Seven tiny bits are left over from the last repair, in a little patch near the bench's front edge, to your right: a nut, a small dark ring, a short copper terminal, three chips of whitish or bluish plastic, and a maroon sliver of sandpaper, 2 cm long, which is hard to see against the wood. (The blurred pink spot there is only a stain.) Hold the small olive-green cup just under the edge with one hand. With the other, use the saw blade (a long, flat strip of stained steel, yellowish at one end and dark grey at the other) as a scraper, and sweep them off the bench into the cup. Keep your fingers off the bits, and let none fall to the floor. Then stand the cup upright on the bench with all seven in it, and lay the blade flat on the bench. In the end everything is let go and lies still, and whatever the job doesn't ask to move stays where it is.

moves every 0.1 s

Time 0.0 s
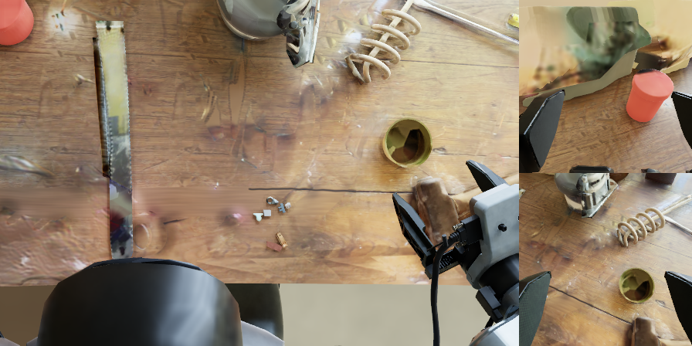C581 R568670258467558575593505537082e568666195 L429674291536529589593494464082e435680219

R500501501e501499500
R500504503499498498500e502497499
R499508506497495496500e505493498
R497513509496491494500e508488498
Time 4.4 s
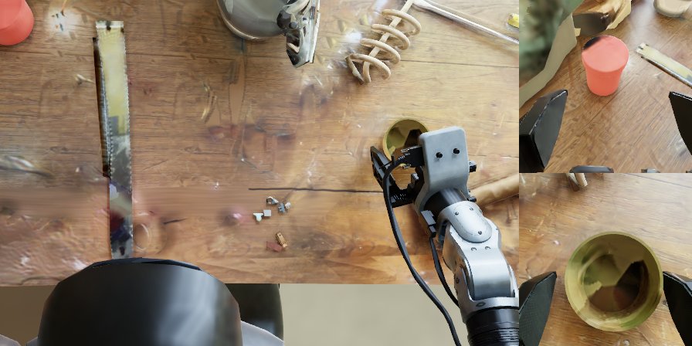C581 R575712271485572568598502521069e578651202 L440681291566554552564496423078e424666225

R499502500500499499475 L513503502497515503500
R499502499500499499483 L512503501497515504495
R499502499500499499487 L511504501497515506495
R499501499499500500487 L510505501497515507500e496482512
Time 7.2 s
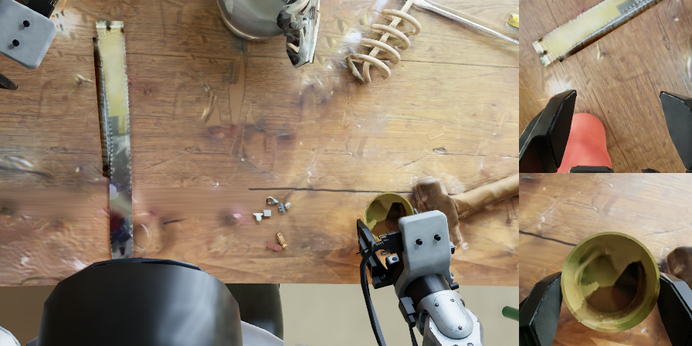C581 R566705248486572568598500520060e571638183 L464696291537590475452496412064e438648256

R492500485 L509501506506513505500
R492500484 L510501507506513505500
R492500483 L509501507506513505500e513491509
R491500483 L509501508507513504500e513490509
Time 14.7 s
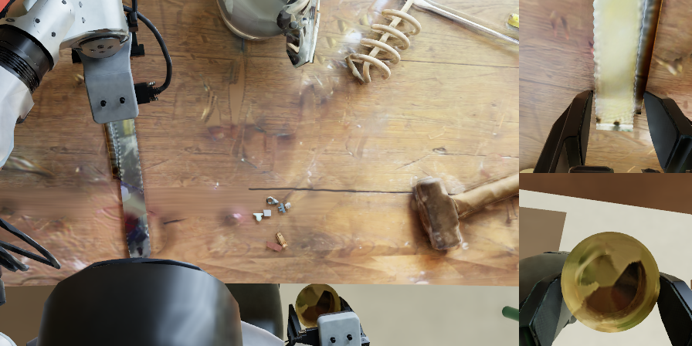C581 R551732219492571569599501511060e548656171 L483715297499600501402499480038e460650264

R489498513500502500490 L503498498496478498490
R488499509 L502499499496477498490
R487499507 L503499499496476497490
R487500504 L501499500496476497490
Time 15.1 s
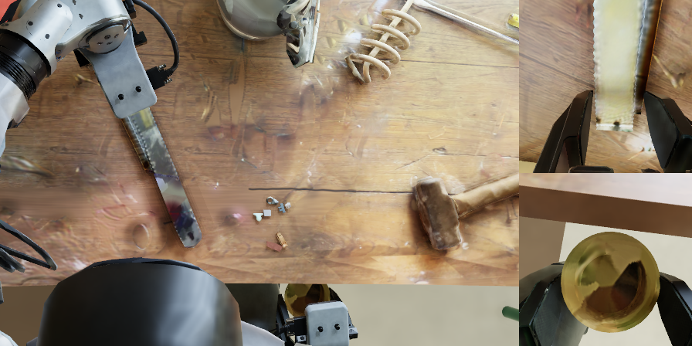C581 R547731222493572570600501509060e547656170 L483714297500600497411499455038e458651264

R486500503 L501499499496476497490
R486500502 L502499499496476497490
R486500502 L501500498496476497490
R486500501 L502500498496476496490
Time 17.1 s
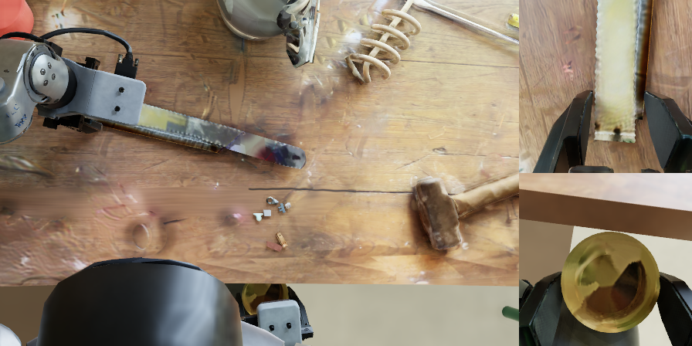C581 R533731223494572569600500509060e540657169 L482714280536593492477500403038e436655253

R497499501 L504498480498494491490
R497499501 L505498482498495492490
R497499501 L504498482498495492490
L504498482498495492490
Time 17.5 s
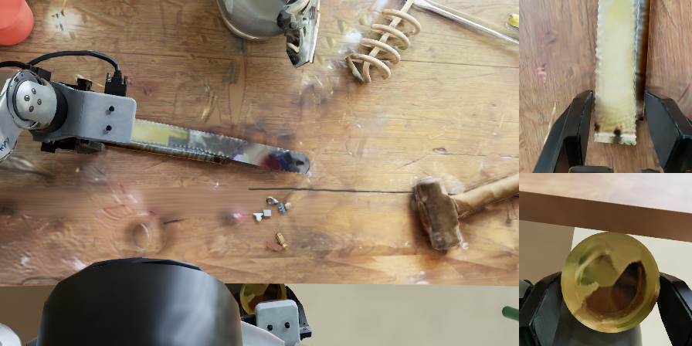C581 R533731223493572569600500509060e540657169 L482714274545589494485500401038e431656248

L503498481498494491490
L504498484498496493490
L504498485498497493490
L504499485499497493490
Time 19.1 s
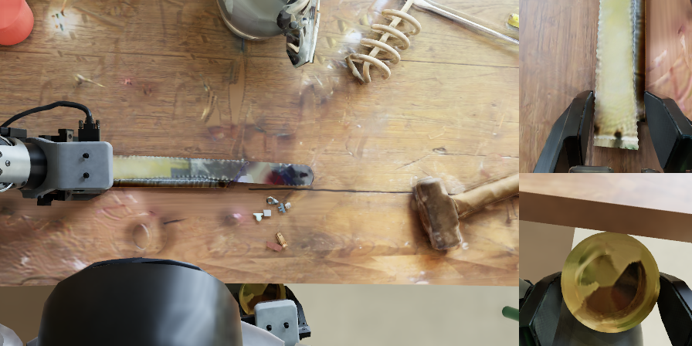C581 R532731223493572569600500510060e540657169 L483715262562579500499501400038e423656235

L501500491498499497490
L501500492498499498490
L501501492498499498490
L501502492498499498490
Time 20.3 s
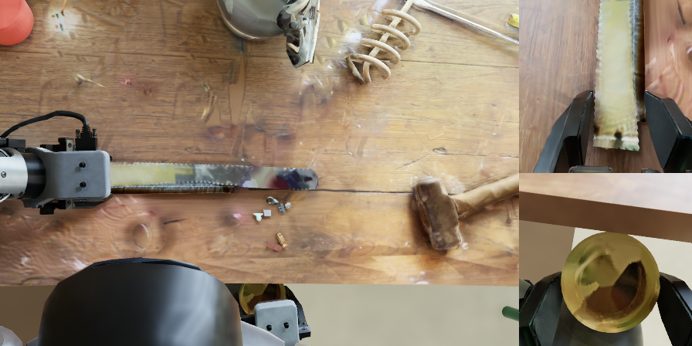C581 R532731223493572569600500510060e540657169 L484715260566575501501501400038e423657233

L496508493497499501490
L496508492497499502490
L496508493497499502490
L495508493497499502490
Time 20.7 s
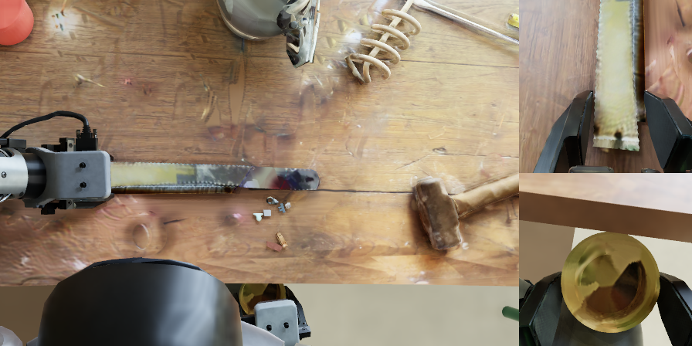C581 R532731223493572569600500510060e540657169 L485715260567574501501501400038e423657233

L495508493497499502490
L496507492497499502490
L496508492497499503490
L495508493497499503490
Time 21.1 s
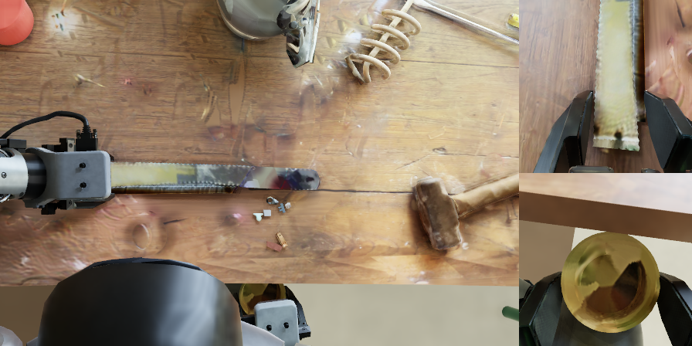C581 R532731223493572569600500510060e540657169 L485715260567574502501502400038e423657233

L495508493497499503490
L495508493497499503490
L495508493497499503490
L495508493497499503490
L495505493497499504509
L495503493497499506500
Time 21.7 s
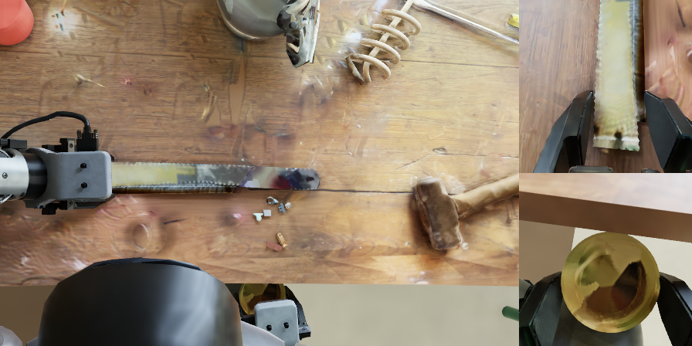C581 R532731223493572569600500510060e540657169 L485715260566575502501502400038e423657233

L494501491497499507500
L494500489497499506500
L496500485497500505500
L498500483498500503500
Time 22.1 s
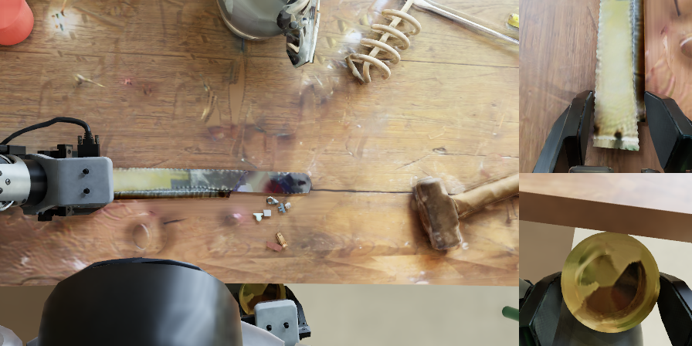C581 R532731223493572569600500510060e540657169 L483715257561580502502501400039e422655233

L499500481
L499500480498501501500
L500500478
L499500478
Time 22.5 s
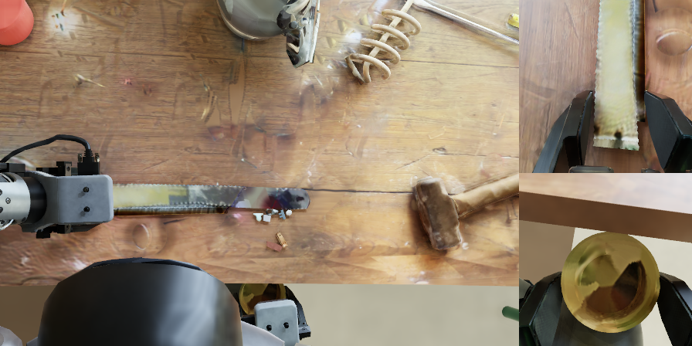C581 R532731223493572569600500510060e540657169 L482714253559581501501500400039e421654232

L499500478498501501500
L500500479
L500500479499502501500
L499501478
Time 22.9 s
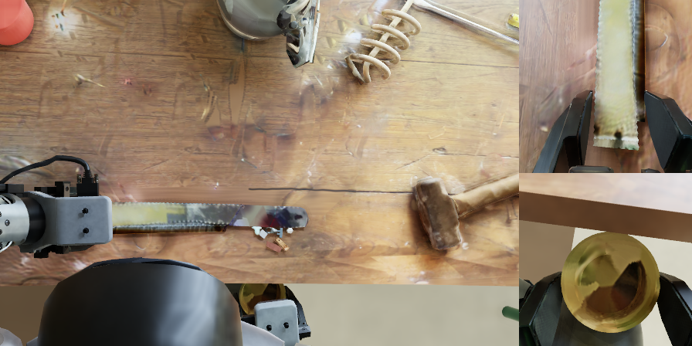C581 R532731223493572569600500510060e540657169 L482714247558581501501500400039e420652230

L500500484
L500500484
L500500485498502500500
L500500483
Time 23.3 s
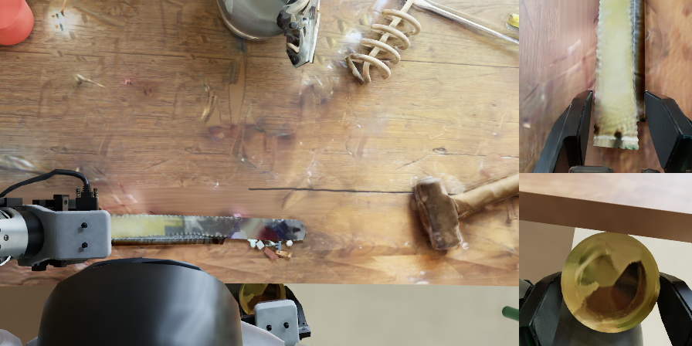C581 R532731223493572569600500510060e540657169 L481714244557582500500500400039e420651228

L501500487
L500500487
L500500487
L500500485498501500500
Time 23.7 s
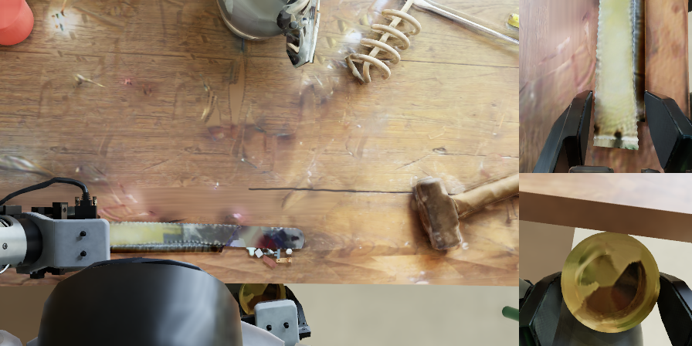C581 R532731223493572569600500510060e540657169 L481715242557582500499500400039e419651228

L501499485
L502499488
L501500491
L501501492
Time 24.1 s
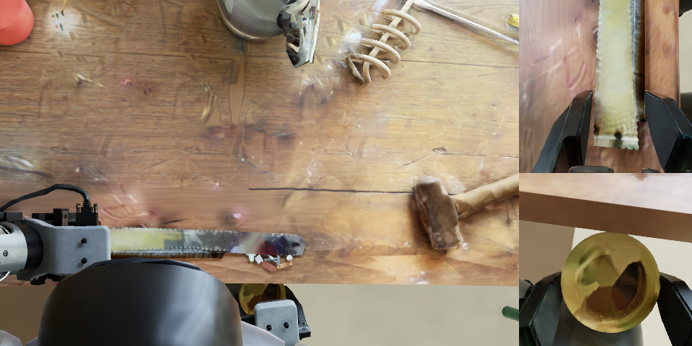C581 R532731223493572569600500510060e540657169 L481714240557582500499501400039e419650227

L501500492
L501500493
L501500493
L500500494
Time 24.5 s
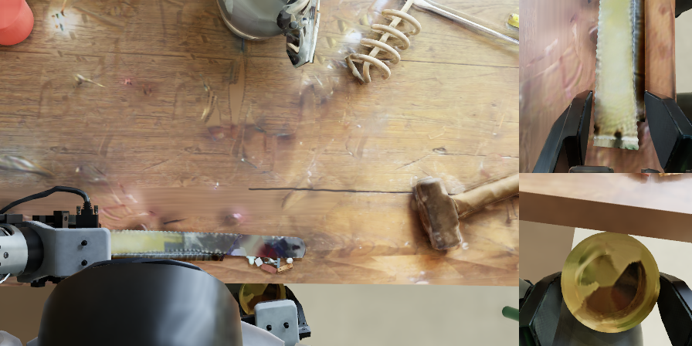C581 R532731223493572569600500510060e540657169 L481714240557582499499500400039e419650227

L500500496
L501500498
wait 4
R496500501 L498500505
R492500501 L497499510
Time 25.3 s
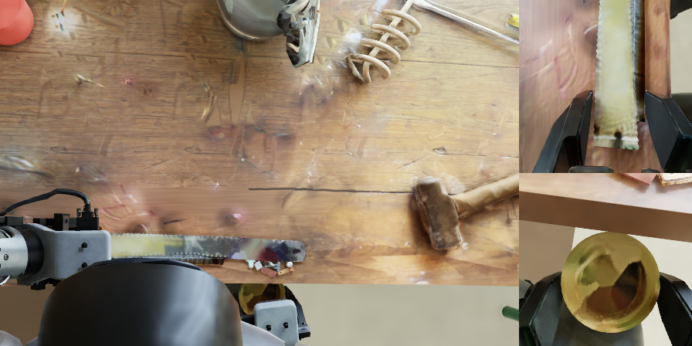C581 R532731223493572569600500510060e540657169 L481714239557582498498499400039e419650227

R492500501 L494499513501500498500
R494500501 L491499513
R498500500 L488499509501499497500
L486499506500499497500
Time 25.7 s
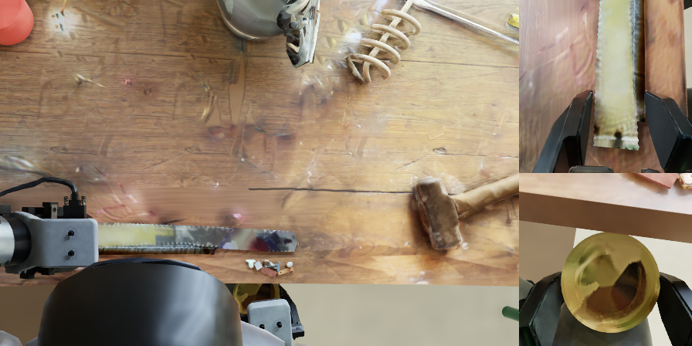C581 R530731223493572569600500510060e539657169 L477715242559581498499499400039e419648226

L484499505501500496500
L484498505501500496500
L490498504
L490499503
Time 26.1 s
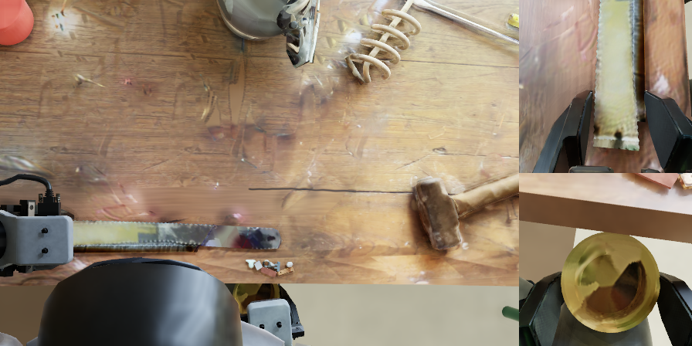C581 R530731223493572569600500510060e539657169 L473714242562579498499499400039e418644225

L489500502501500498500
L488500502
L489500501
L489500500
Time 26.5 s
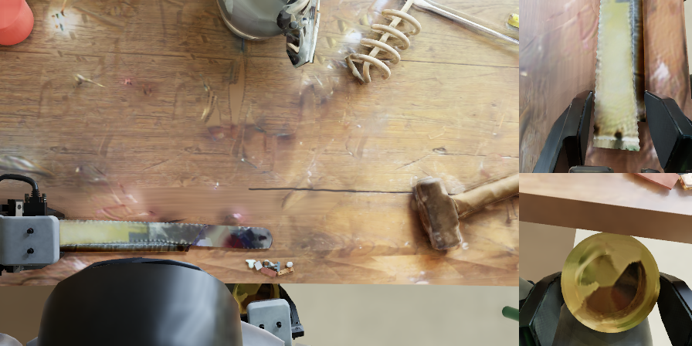C581 R530731223493572569600500510060e539657169 L470714242563578499499499400039e418642224

L491501497500501501500
L493501496500501503500
L496501494500502503500
L497501493500502503500
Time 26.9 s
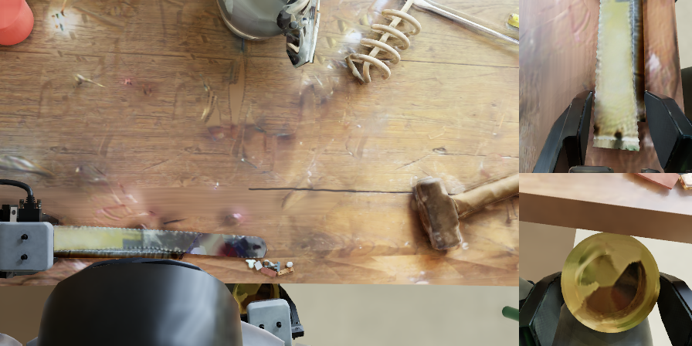C581 R530731223493572569600500510060e539657169 L469714241562578497496499400039e418641223

L498502493500502503500
L497502496
L497501496500501502500
L497501495500501502500
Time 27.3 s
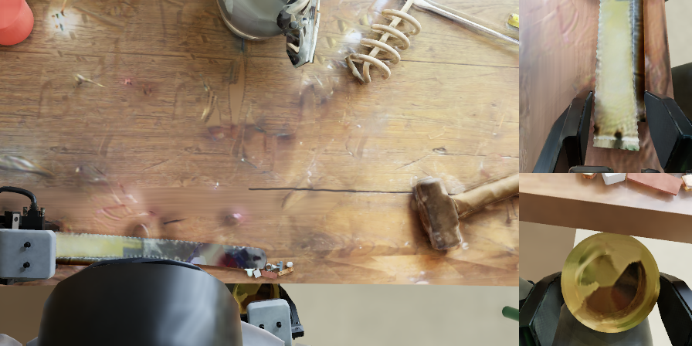C581 R530731223493572569600500510060e539657169 L469714239561579496494499400039e418640223

L498501495500502502500
L498501495
L497501496500501502500
L498501496
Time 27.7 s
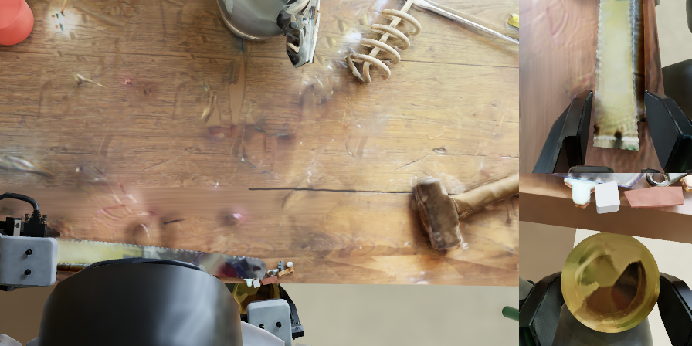C581 R530731223493572569600500510060e539657169 L469714237560580495492499400039e418640223

L498501496500501502500
L498501496500501503500
L497501495500502503500
L497502495
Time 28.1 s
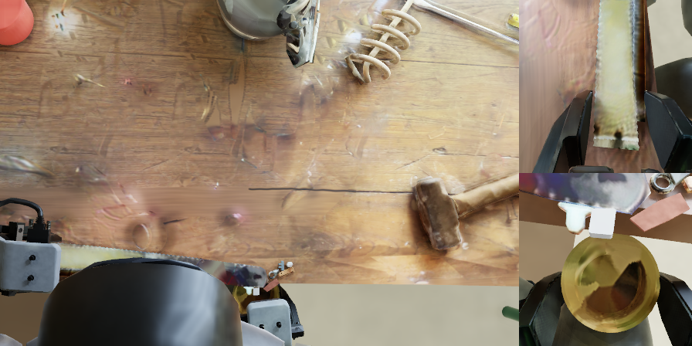C581 R530731223493572569600500510060e539657169 L469714236559581494490500401039e418639223

L497502497
L497502497
L498501496500501502500
L498501495
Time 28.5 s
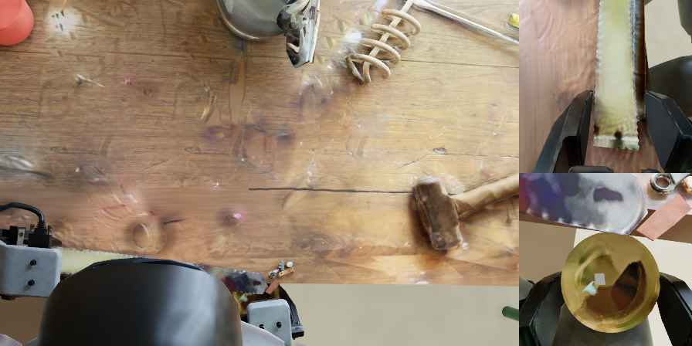C581 R530731223493572569600500510060e539657169 L469714234558581493489500401039e418639223

L497501497
L497501498
L497501500
L498501500
L498501500
L498501500
L498501500
L498501500
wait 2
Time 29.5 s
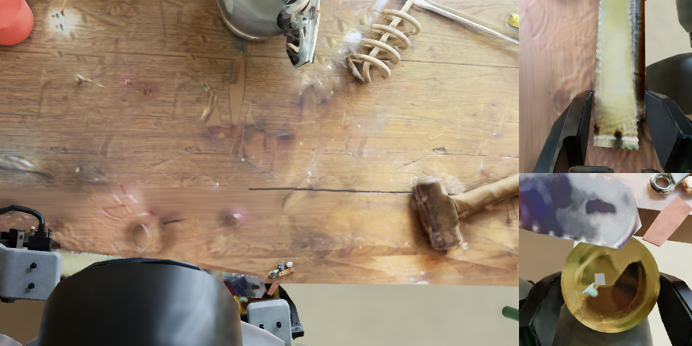C581 R530731223493572569600500510060e539657169 L468714234557582493488499401039e418639223

hold
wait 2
R505500500 L499499505
R511500500 L498498511499500498500
R510500500 L499498511
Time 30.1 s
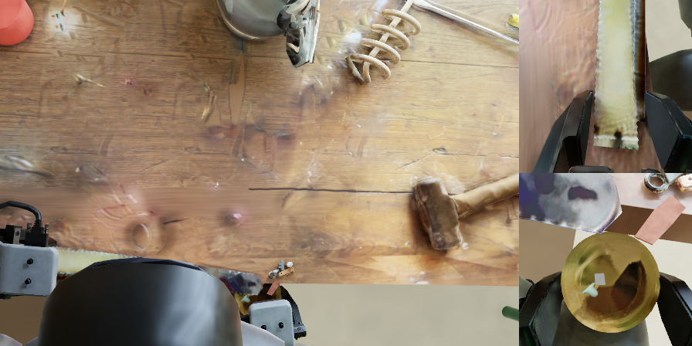C581 R532731223493572569599500511060e540657169 L467715235557582492489499401039e418639223

R512500500 L500497514500498497500
R513500501 L502497516501498497500
R512500501 L502497520501497497500
R510500502 L502497521501496497500
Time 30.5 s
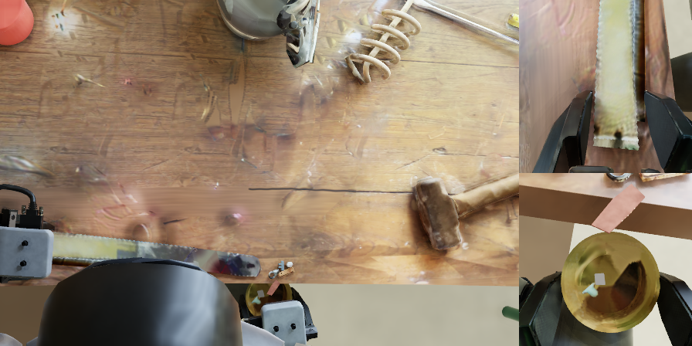C581 R535731222493572569599500510060e542656169 L467714240558581494491498400039e418640224

R505500502 L503497519501496497500
R504500502 L505497518501496497500
R502500502 L510498513501498497500
R502500503 L512498509
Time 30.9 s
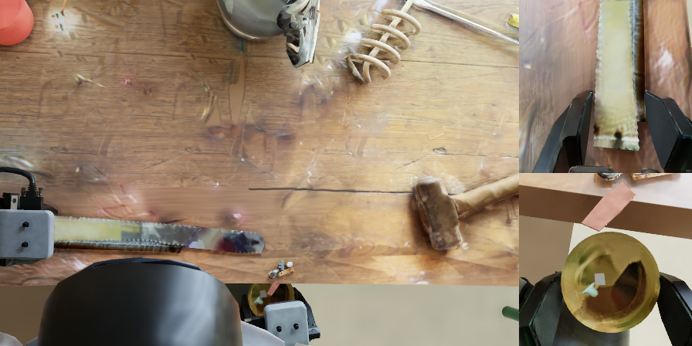C581 R535731222493572569599500510060e542656169 L468714244561579496495498400039e418642225

R502500502 L515498505
R502500502 L518497503501499498500
R502500501 L520497503
R501500501 L519498503
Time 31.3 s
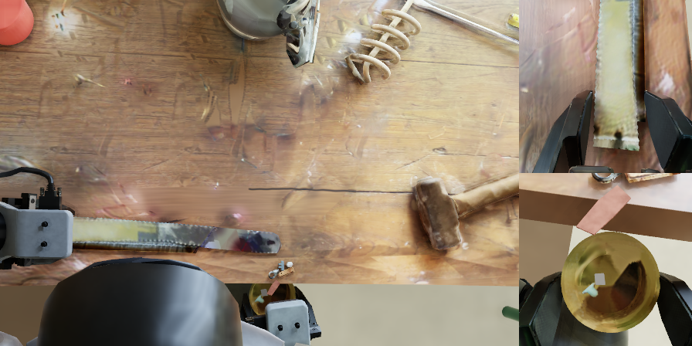C581 R536731223493572569600500510060e542656169 L474714244562579495495498400039e418645226

L519498503501500498500
L518498502
L516498501
L514498501
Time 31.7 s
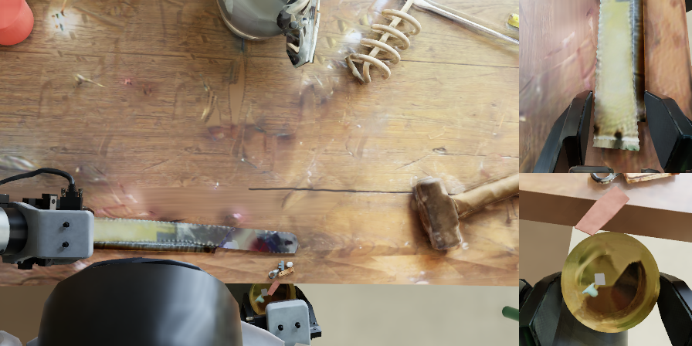C581 R536731223493572569600500510060e542656169 L479715243563578495495498400039e419649227

L509499499501500500500
L506499498501501501500
L504499495501501502500
L503500492501502502500
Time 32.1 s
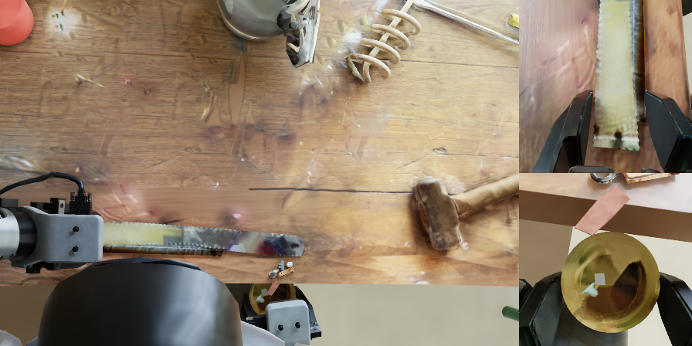C581 R536731223493572569600500510060e542656169 L481715242561579495495498400039e419650227

L503499491501503502500
L502499491501503501500
L502499492
L502499493501502501500
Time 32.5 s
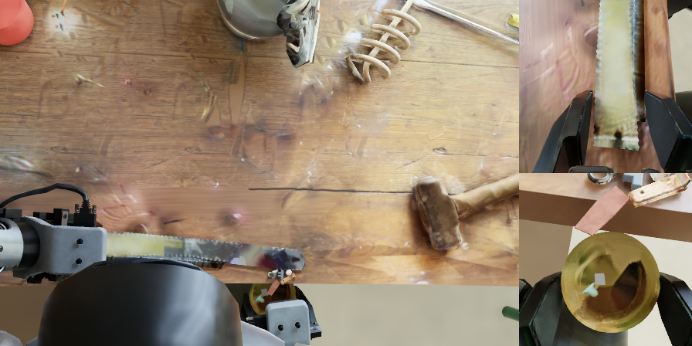C581 R536731223493572569600500510060e542656169 L481715239560580494493498400039e419650227

L502499493
L502499493
L502499495
L502499495501502501500
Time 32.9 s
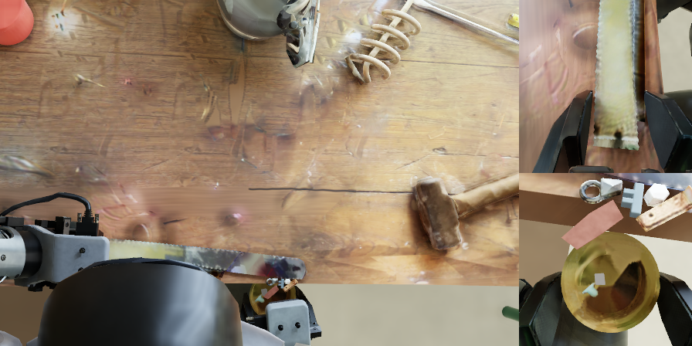C581 R536731223493572569600500510060e542656169 L481715237559581494492498400039e419650226

L501499495
L501499495
L502499496
L502499496500502500500
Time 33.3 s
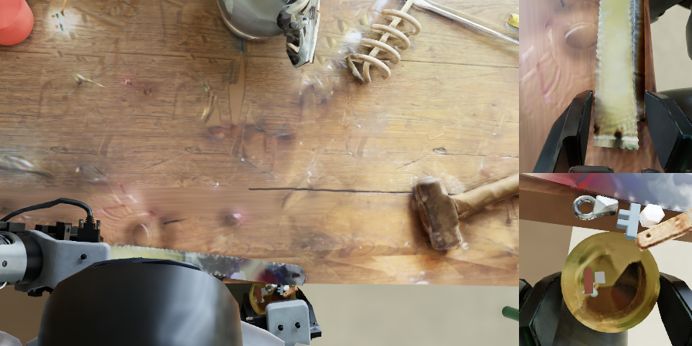C581 R536731223493572569600500510060e542656169 L481715235558581494491499400039e419650226

L502499497
L502499496
L502499496
L502499495501501500500
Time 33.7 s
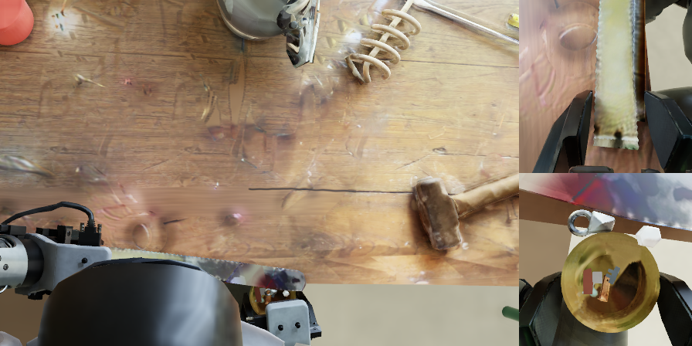C581 R536731223493572569600500510060e542656169 L481715234558581493490499401039e419650226

L502499495
L502499495501501501500
L502499496
L502499496500502501500
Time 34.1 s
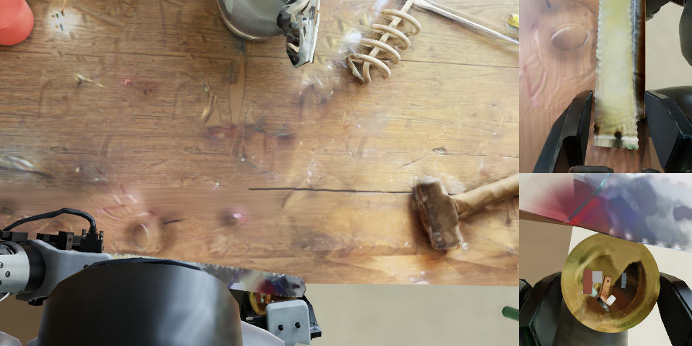C581 R536731223493572569600500510060e542656169 L481715233556582493489499401039e419650226

L502499497
L502499498
L502499499
L502499499
